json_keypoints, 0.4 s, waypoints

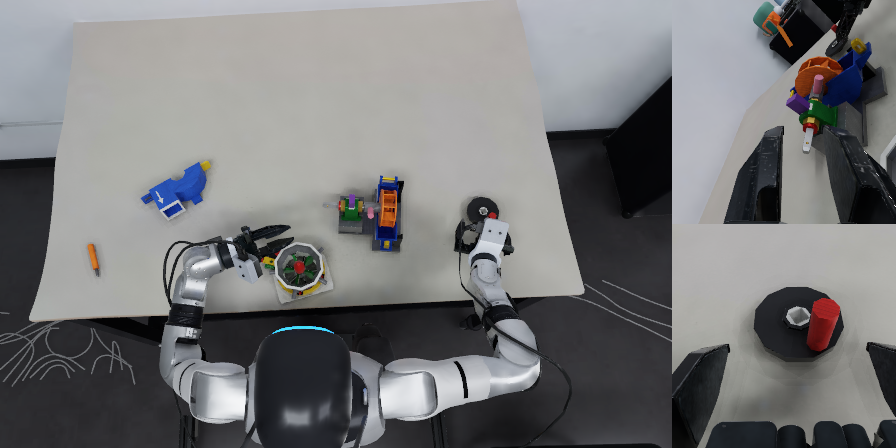R 338 -354 46, 84 -21 -49, -24 -97 0, 82. L 292 60 152, 35 -93 -8, -62 -17 -76, 22. Camera -10 -36 1051, 34 0 -94, -1 -100 -1
{"right": {"points": [237.1, -328.8, 104.9, 350.7, -304.3, 45.8, 326.3, -403.0, 45.5]}, "left": {"points": [249.8, 172.0, 161.0, 279.4, 56.5, 136.0, 305.2, 63.8, 167.7]}}

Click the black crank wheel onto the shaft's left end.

{"right": {"points": [287.3, -343.4, 72.4, 400.7, -319.0, 12.5, 375.8, -419.0, 13.1]}, "left": {"points": [249.7, 171.9, 161.1, 279.3, 56.5, 135.9, 305.3, 63.7, 167.7]}}
